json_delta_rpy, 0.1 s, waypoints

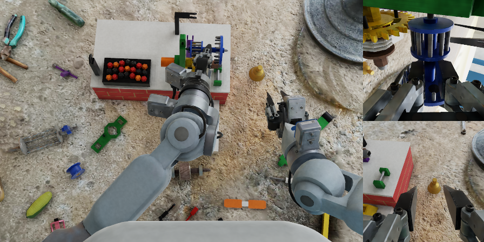R 426 -221 245, 81 9 -58, 12 -99 1, 33. L 525 -57 295, 84 -22 -49, 50 -2 86, 13. Camera 104 12 1201, 26 0 -97, -1 -100 0

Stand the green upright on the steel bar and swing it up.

{"right": {"position": {"x": 0.9, "y": 0.4, "z": 1.0}, "rotation": {"roll": 0.0, "pitch": -0.1, "yaw": 0.2}, "grip": 0.34}, "left": {"position": {"x": -1.3, "y": 2.0, "z": -9.2}, "rotation": {"roll": 0.2, "pitch": 0.2, "yaw": -0.1}, "grip": 0.00}}
